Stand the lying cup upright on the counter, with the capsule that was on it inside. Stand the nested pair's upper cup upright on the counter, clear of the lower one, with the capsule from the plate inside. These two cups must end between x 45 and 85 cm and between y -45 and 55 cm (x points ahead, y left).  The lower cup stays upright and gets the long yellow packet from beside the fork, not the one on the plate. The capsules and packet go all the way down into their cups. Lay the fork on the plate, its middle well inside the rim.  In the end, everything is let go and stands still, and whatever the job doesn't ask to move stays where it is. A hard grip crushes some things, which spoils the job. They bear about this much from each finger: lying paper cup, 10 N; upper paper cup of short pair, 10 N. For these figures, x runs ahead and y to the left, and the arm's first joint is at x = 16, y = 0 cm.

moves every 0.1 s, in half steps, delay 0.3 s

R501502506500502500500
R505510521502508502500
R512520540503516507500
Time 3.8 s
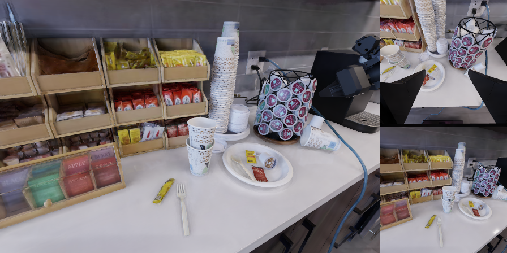C528 R593535367466563569589499545087

R519532560503524509500
R529542573504528511500
R536550580506532513500
R548556582508538515500
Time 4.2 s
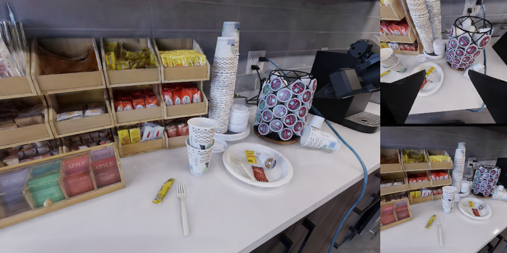C528 R595538372469562572592501538087

R557562578508540515500
R564564573509540518500
R569564563509540518500
R569560551510538516500
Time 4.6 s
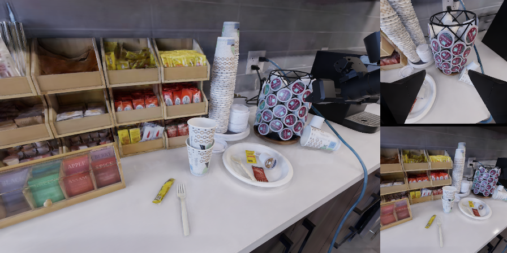C528 R603549388483557581598508516087

R567558539510534514500
R562550528510530514500
R554540518510524512500
R539530512507518509500
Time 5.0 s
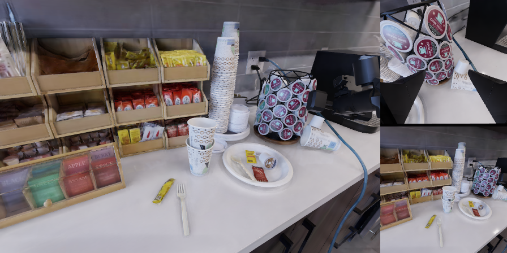C528 R617562399500550586598519489087

R523518506505510505500
R508506501
hold
hold
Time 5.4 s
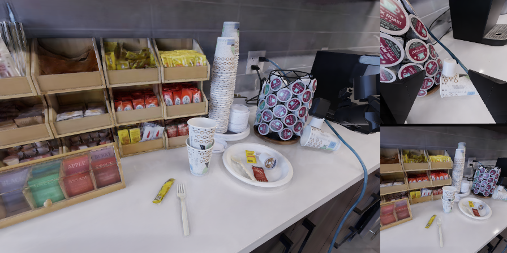C528 R626570403510546588593526476087

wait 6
R502504502500498502495
R503510505499496504495
R503516507499492506495
R503520509499490506495
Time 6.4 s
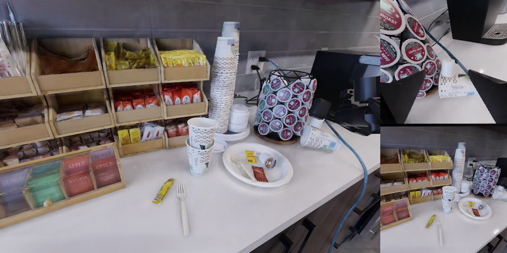C528 R627570403511545589593527475085

R503520509499490506495
R502518510499488506495
R502522510499490506495
R500520512501490506495
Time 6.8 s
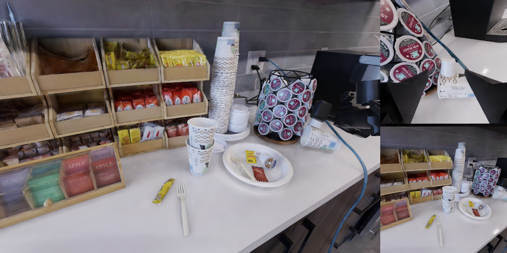C528 R627573404504545589593531480073

R500518514501492506495
R502520514499494504495
R501516518500496502496
R499516522500498500495
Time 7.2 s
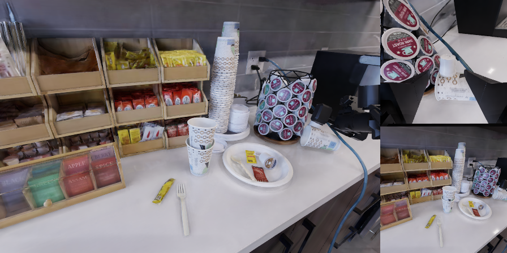C528 R628577406497546589593535486064

R499512522
R499512520
R497510518
R500508514
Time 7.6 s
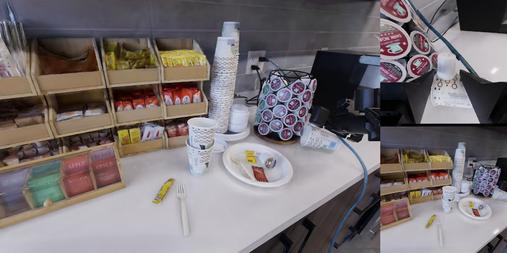C528 R628581410494546589592536488055

R498506512
R498504510
R499502506500500502495
R500504502500500502495
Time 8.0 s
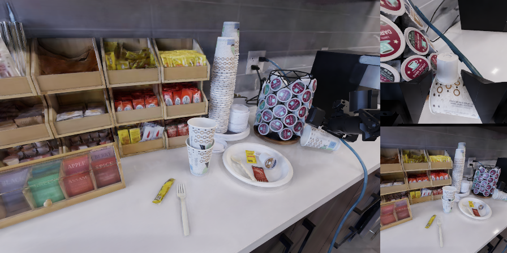C528 R628583413494546589592536488057

R500502500500500500495
R500502500500500500495
R500502500500500500495
R500500500500500500495
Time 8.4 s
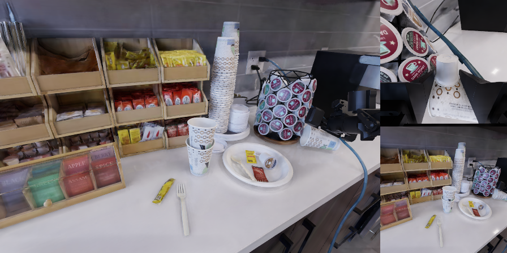C528 R628583414494545589592536488050

R500502498500500500495
R500500500500500500495
R501498494498500500495
R501492492500500500495
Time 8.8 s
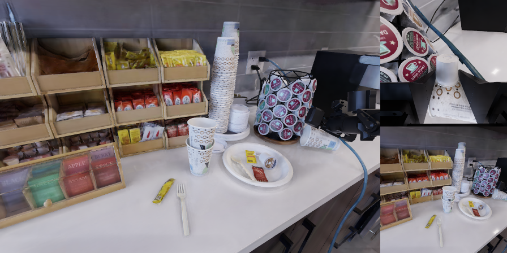C528 R628583414494545589592536488044

R500488486500500500495
R500484484500500500507
R500478484
R499478484
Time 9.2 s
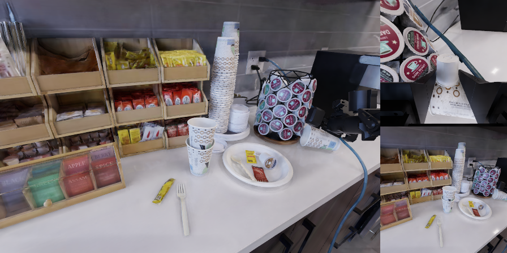C528 R628582413494546589592536488043

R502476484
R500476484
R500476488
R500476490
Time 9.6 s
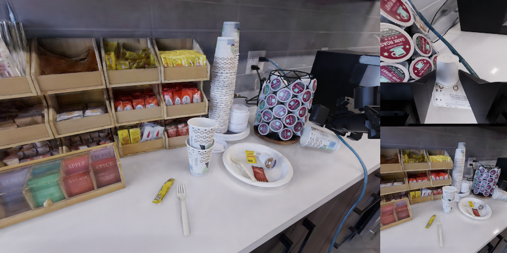C528 R628579410494546589592536488039

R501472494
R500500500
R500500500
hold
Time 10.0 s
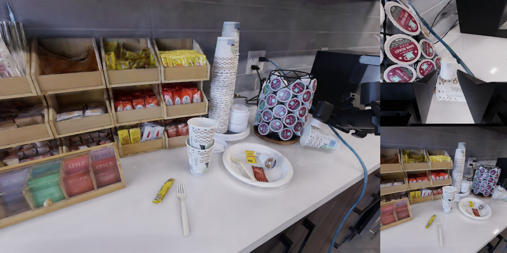C528 R628574407494546588592536487040

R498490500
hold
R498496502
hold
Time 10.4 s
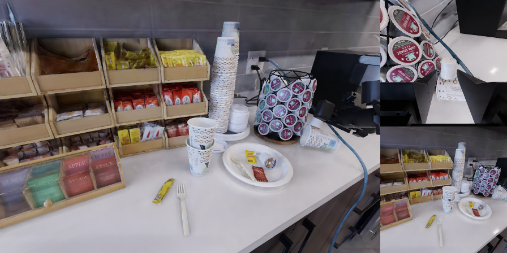C528 R629574407494546588592536487040

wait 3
R498504500498502500512
R500508502498506498512
R499516504498508498506
R499520506498508498500
R499518508498506498500
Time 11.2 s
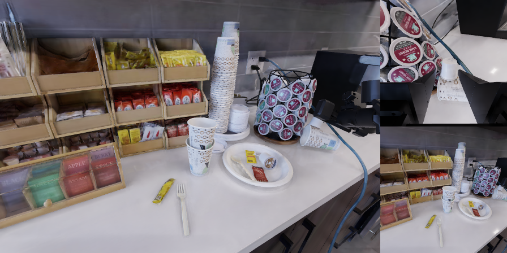C528 R628574407494546588592536487050

R501516508
R501512508498504498500
R501510508
R500508510
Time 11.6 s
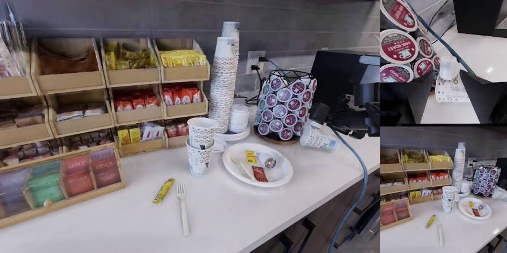C528 R628577408499547588592534483052

R501510508
R499510508
R499506504
R499502506
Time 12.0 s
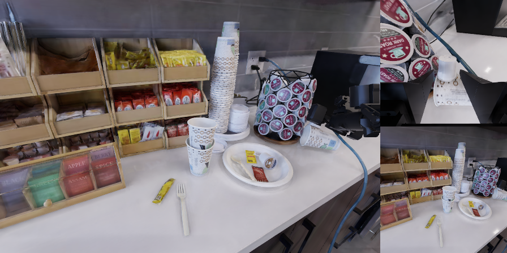C528 R628579410501548588593533481052

R501504508
R501504508
R501506508
R499506506
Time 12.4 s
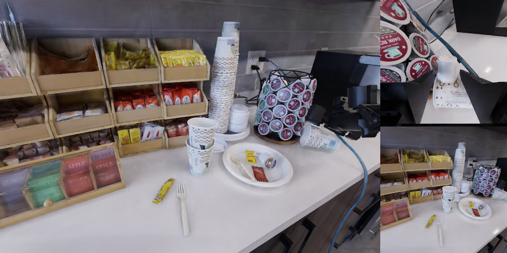C528 R628580411501548588593533481052

R501506506
R501506506
R499506508
R499506508
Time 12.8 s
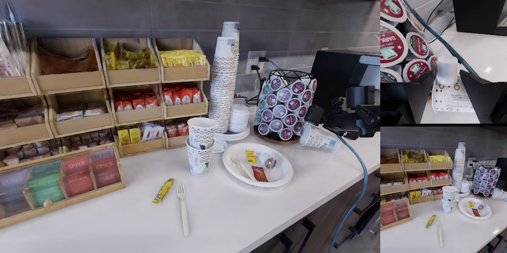C528 R628581413501548588593533481052

R499504508
R501506504
hold
hold
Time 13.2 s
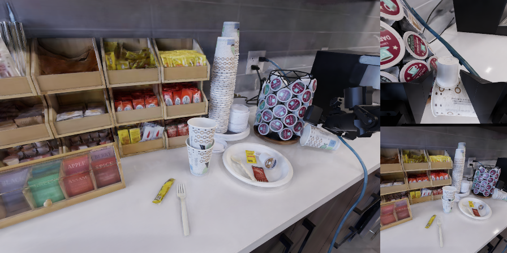C528 R628582414501548588593533481052

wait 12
R500500500500502500495
R500502500500500500495
R500500500500500500490
R500500500500500500490
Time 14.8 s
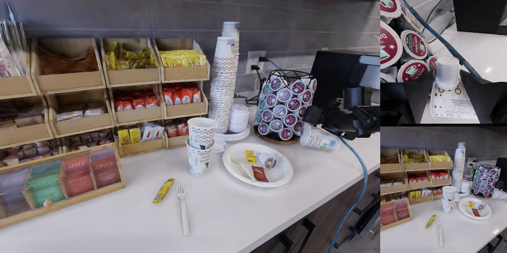C528 R628582415501548588593533481050

R502500498500502500490
R500500500500500500490
R500500500500500500490
R502500500500500500495
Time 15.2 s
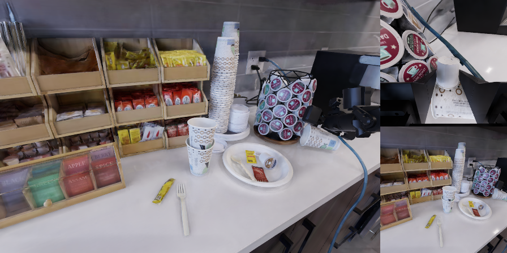C528 R628582415501548588593533481041

R500500500500500500495
R502498500500502500495
R500500500500500500505
hold
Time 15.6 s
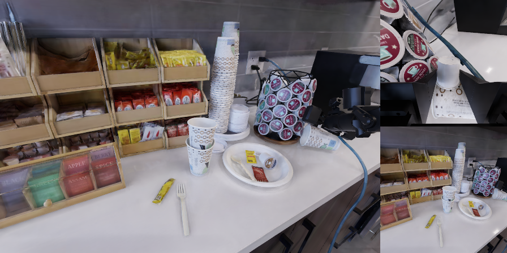C528 R628582415501547588593533481040

hold
hold
hold
R501496496
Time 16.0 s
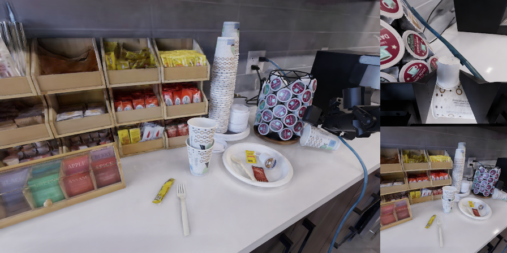C528 R628582415501548588592533481040

R499490492
R500486486
R496482485
R499480484
R497478483
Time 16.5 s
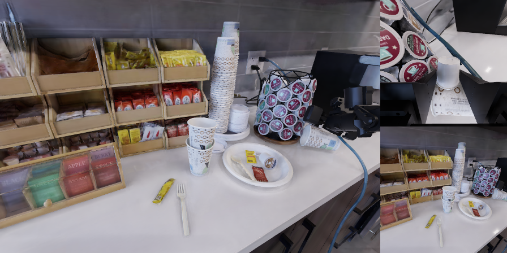C528 R628581413502548588592533480040

R497478483
R497478483
R496476487
R497474491
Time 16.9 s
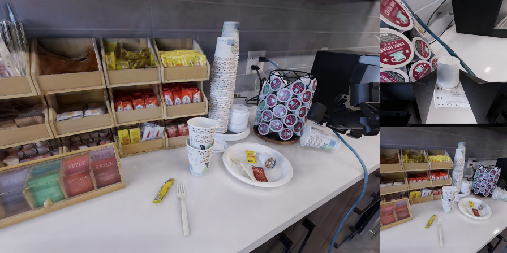C528 R628577410502548588592533480040

R499470496
R498468498
R496468499
R496470499
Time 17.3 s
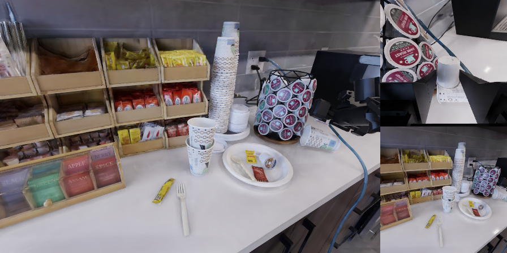C528 R628573408502548588593533480040

R498470502
R498470502
R498478500
R498480500
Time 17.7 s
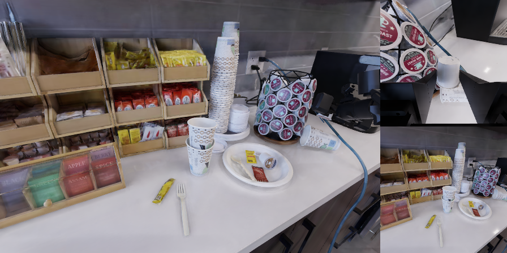C528 R628568408502548588593533480040

R496488499
R498494500
hold
R498496500
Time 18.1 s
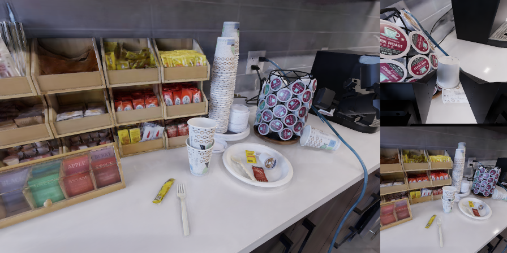C528 R628564408502548588593533480040

R496498501
R498496502
R498496500
hold
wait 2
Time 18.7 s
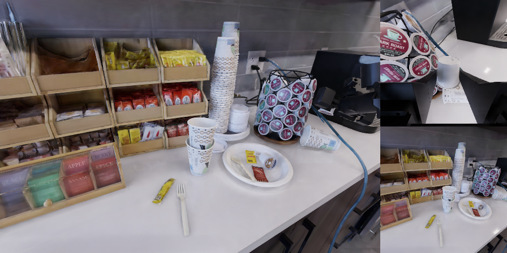C528 R628563408502548588593533481040

hold
R514506504500502498500
R553524512504506490500
R604548518503512480500
R644568512502516472500
R666576499501518468500
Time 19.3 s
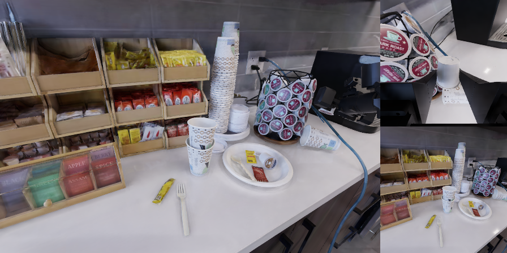C528 R630564408503547588593532480040

R671576482499518465500
R657570468497516467500
R625556463496514473500
R577534473499510484500
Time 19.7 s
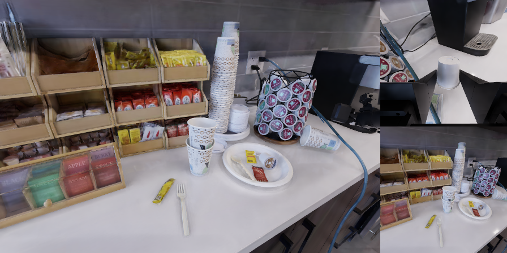C528 R659577410521543588594515470040

R530514488499504494500
R505504497
hold
hold
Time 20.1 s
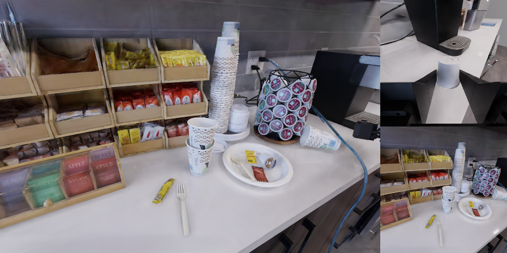C528 R681586404535540585593500462040

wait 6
R500508502
R500516500
R500522500
R500524500
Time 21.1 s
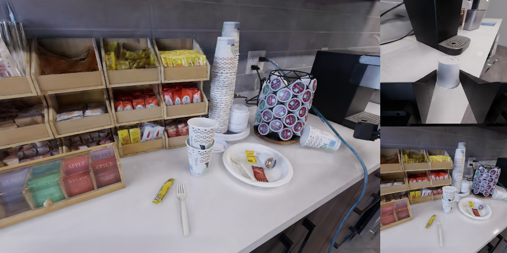C528 R681587404535540585593500462040

R500530500
R502530502
R502528502
R500530500
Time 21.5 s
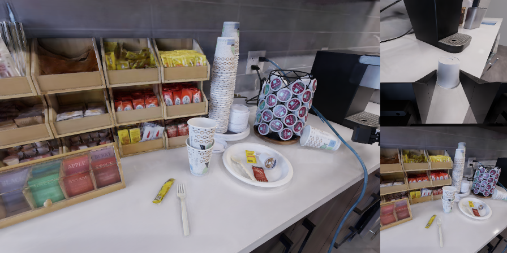C528 R681591403535540585593500462040

R500522500
R500520500
R500514500
R500512500
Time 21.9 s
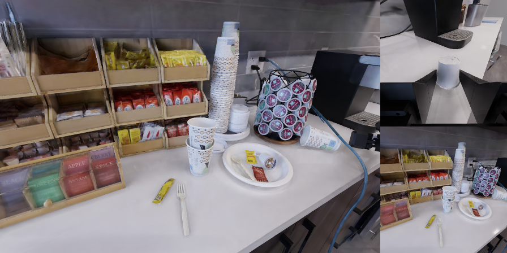C528 R681596404535540585593500462040

R500508500500500500522
R500504500500500500522
R500502500500500500514
hold
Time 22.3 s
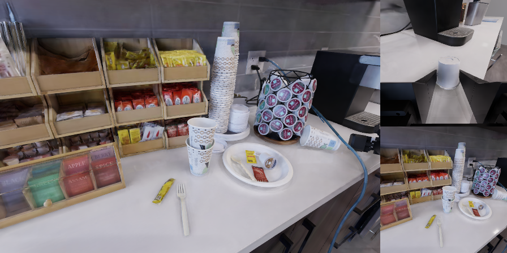C528 R681599404535540585593500462044

hold
hold
hold
R500496498
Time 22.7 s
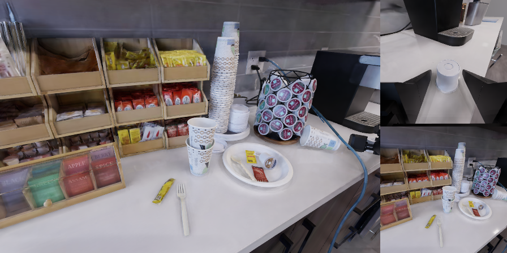C528 R681599404535540585593500462063

R500488498
R499482496500500500506
R499478496500500500506
R499476496500500500509
R499474496500500500505
R497474495500500500509
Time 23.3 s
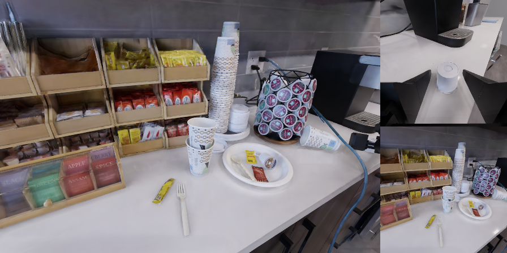C528 R681597403534540585593500462067

R499474496500500500506
R501474496500500500508
R499478496
R497480495500500500506
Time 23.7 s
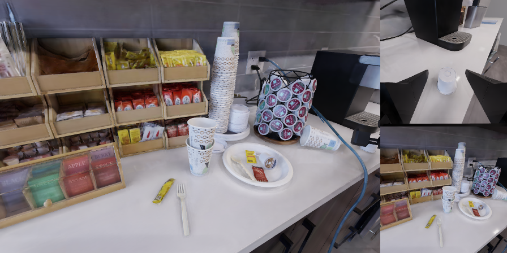C528 R680592402534540585593500463077

R498482498
R500490498
R500494500
hold
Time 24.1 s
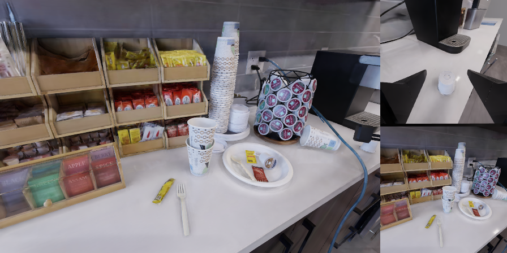C528 R680588402534540585593500463084

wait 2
R496496501498498498500
R485492506493494493500
R468482511486486486500
R454476509479480479500
